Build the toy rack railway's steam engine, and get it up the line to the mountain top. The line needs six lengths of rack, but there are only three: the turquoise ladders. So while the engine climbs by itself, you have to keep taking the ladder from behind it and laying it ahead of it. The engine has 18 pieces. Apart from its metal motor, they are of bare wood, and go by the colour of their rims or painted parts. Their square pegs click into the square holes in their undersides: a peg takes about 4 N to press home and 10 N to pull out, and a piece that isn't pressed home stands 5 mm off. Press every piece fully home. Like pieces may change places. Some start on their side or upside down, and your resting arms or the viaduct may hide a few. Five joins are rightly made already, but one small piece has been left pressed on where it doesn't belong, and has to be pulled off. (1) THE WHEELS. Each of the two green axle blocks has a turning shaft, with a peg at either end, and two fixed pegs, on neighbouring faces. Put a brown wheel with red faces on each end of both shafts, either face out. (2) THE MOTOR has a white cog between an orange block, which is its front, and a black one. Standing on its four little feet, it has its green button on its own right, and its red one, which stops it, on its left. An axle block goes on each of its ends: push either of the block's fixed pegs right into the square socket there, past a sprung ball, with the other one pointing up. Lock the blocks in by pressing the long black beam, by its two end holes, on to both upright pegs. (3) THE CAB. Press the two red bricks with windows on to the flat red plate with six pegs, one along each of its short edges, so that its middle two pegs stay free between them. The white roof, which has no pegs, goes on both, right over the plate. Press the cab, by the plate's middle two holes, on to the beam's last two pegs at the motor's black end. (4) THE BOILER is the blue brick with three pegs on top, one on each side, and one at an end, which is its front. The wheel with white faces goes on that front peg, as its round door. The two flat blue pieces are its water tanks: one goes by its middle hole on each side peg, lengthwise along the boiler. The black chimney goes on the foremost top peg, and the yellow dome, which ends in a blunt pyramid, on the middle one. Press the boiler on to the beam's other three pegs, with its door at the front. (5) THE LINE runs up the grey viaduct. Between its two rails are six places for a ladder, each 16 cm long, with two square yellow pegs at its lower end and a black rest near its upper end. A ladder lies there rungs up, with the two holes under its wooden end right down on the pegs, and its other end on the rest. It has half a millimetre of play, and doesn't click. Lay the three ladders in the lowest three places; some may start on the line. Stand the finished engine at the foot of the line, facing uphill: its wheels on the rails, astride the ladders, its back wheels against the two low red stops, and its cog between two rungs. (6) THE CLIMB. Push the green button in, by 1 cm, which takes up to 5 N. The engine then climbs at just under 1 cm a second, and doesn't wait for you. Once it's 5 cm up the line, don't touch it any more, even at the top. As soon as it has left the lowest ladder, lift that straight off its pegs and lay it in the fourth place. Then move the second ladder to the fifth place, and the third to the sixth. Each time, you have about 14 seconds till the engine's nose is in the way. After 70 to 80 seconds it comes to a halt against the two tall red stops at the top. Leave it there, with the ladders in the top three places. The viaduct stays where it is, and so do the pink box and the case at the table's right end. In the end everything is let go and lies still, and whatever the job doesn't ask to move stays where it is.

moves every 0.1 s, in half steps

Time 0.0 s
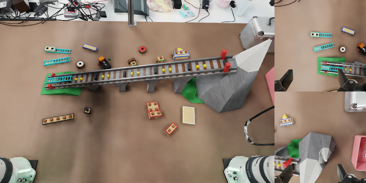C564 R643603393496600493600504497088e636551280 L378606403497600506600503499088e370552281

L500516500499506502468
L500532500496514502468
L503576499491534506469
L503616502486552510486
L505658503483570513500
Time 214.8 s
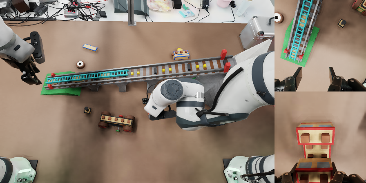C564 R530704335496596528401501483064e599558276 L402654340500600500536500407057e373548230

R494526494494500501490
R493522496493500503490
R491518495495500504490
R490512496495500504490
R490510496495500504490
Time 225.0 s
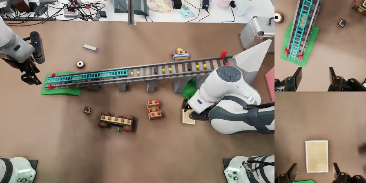C564 R578696319501600500401501513073e631546258 L402654340500600500536500407057e373548230

R504494498
R501494498
R501494498
R499496497
hold
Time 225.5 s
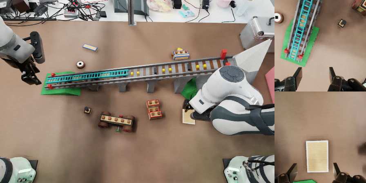C564 R578695318500600500401500513073e632546257 L402654340500600500536500407057e373548230

hold
hold
Re496500502
Re496500502
Re496500502
Re496500502
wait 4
R499518502
R499536502
R497558501
R496578502
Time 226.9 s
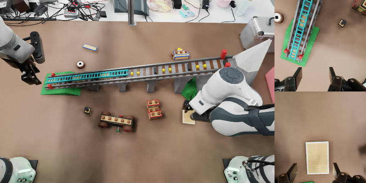C564 R578698318499600500401499513073e630546259 L402654340500600500536500407057e373548230

R496588502
R495590504
R495578504
R491564506
R488546509
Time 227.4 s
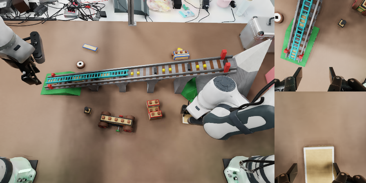C564 R579710317500600499401500514073e619549268 L402654340500600500536500407057e373548230

R485532509
R486522510
R490518508
R493518507
R493518507
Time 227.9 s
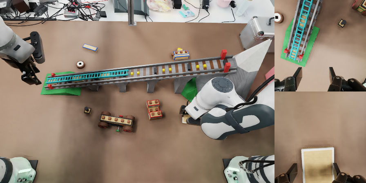C564 R579711317500600499401500513073e617550270 L402654340500600500536500407057e373548230

R493518507
R493518507
R494518506501498498460
R495516504501498498460
R493508503500498500460
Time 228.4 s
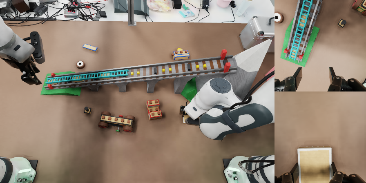C564 R578713318500600500401500513064e614551272 L402654340500600500536500407057e373548230

R497496501500498500460e502498497
R497496501500498500460
R497496501500500500460
R497496501
R497496501
R497496501
R497496501
R498496499
R498496499
hold
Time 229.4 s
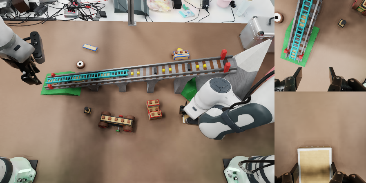C564 R578713318500600500401500512064e614551272 L402654340500600500536500407057e373548230

hold
R501496498
R504496498
R504496498
R502486497
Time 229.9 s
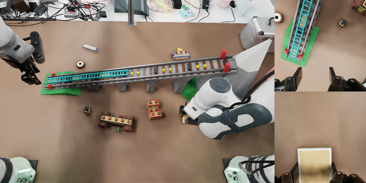C564 R578713319500600500401500512064e614551272 L402654340500600500536500407057e373548230

R502476497
R500456496
R499436497
R504412493
R508396486
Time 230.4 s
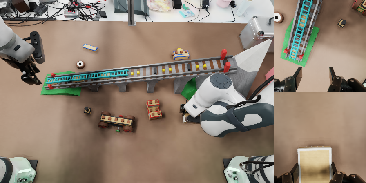C564 R577708319501600498401501513064e620549267 L402654340500600500536500407057e373548230

R521382473
R534372460505502503490
R550360446506506501490
R562352442506508501490
R568342443509514501490
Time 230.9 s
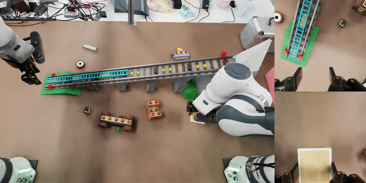C564 R580686311501600494401502515064e643548247 L402654340500600500536500407057e373548230

R570334447512520500490
R574326452514528499490
R577320456516536501490
R574312464515548498490
R569304472514558499490
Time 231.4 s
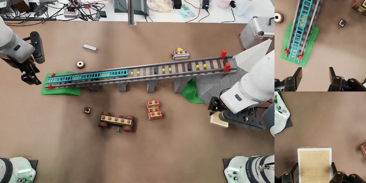C564 R590654300500600495406502533064e669562218 L402654340500600500536500407057e373548230

R560300483513572498490
R551300494511584497490
R539316512508596495490
R527334528505606496490
R506382558503612495490
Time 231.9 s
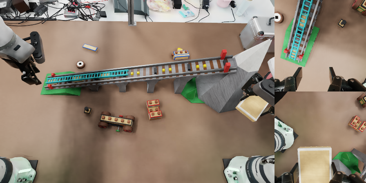C564 R597619298496600500436498577064e668570204 L402654340500600500536500407057e373548230

R490424581500614493490
R466500608496602491490e368414546
R447560627494592491490
R438608631495568492490
R439634625495550492490
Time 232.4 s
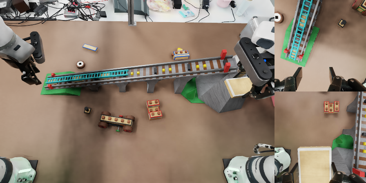C564 R589621315497600500486499599064e651559210 L402654340500600500536500407057e373548230

R452630600497532493490
R465616579499520494490
R480580556502514497490
R489552540504510498490
R498524527506508499490
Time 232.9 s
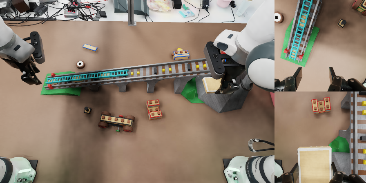C564 R582640326499600497495503600064e641550225 L402654340500600500536500407057e373548230

R505508519506508499490
R508502514507506500490
R509502515507506500490
R509502515507506497490
R510502514507506497490
R510502511506506499490
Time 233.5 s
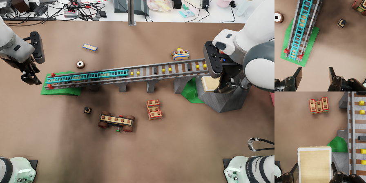C564 R581640327499600498496501600064e640550226 L402654340500600500536500407057e373548230

R507502507
R506500501
hold
R500498496
R500496496
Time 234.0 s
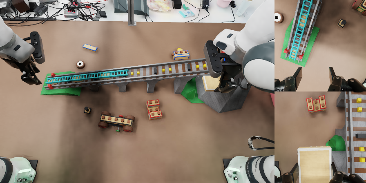C564 R582641328500600500498500600064e639550225 L402654340500600500536500407057e373548230

R499498497
hold
hold
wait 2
R489508498500492500490
R482516498500484500490
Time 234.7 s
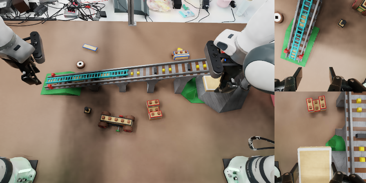C564 R582641328500600501498499600064e639550225 L402654340500600500536500407057e373548230

R458540495501462498490
R438562494498440499490
R414588491498420499490
R398606494498406496490
R390616496496400495490
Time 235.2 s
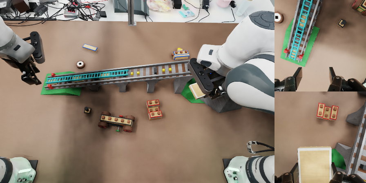C564 R570652326498600504459496591064e638549231 L402654340500600500536500407057e373548230

R389620497497396493490
R391620501498394492490
R393620502498394492490
R392618504499394490490
R388618506501394491490
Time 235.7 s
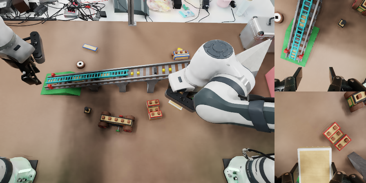C564 R552672323497600504413496549064e628546249 L402654340500600500536500407057e373548230

R387614508501396491490
R390614507500400493490
R404602507500412493490
R416590507500424493490
R438568509500444493490
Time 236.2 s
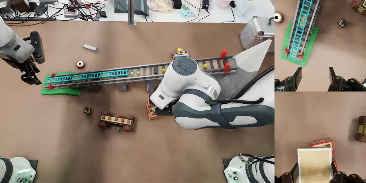C564 R536688323497600504400497498064e615550267 L402654340500600500536500407057e373548230

R454548509499460494490
R470532510500474496490
R482520510500482496490
R490516508501486494490
R491516506501488494490
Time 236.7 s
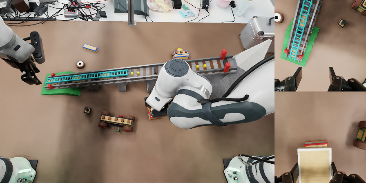C564 R532691323497600503401497489064e611552271 L402654340500600500536500407057e373548230

R494516506501488494490
R494516506500488496490
R494516506500492496490
R495514504499494497490
R498510503
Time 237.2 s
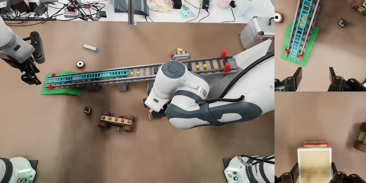C564 R531693323498600504401499484064e610553273 L402654340500600500536500407057e373548230

R501504503
R502498504
R505494503
R504494500
R506496499
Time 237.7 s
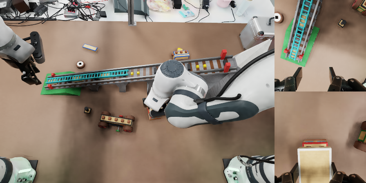C564 R531694324499600503401499483064e609553274 L402654340500600500536500407057e373548230

R505496496
R504496498
R504496498
R504494498
R504494498
R506502499
R506512499
R506520499
R506526499
R503528499
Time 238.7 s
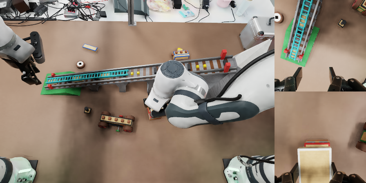C564 R532694324500600503402500483064e609553274 L402654340500600500536500407057e373548230

R498532499
R494532499
R491532499
R491530499
R491528499
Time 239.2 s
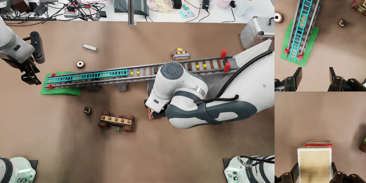C564 R533696324500600503402501482064e608554275 L402654340500600500536500407057e373548230

R490524501
R488522500
R488518500
R488518500
R488518500
R490518501
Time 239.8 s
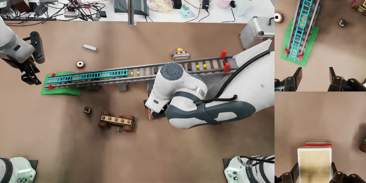C564 R532697324500600503402500482064e608554275 L402654340500600500536500407057e373548230

R491516499
R496512500
R498506499
hold
hold
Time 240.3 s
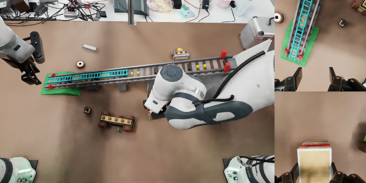C564 R531699324498600504401499483064e607555277 L402654340500600500536500407057e373548230

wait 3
R501496503
R501494503
R501494503
R501494503
R504506498
R509516494498500499490
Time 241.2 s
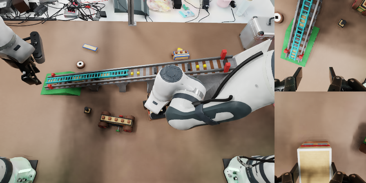C564 R531700324499600503401499483064e606555277 L402654340500600500536500407057e373548230

R511528490497500498490
R514538485495500497490
R514540485493500496490
R516546482493500496490
R516546482493500496490
R516544482493500496490
R516544482493500496490
R516544482493500496490
R511534486495500497490
R507522493497500498490
R503514495498500499490
R500506500500500500490
R501506498
R501506498
R501506498
R501506498
R501506498
R501506498
R501506498
R501506498
R501506498
R501506498
R501506498
R501506498
R501506498
R504514493
R508524491497500498490
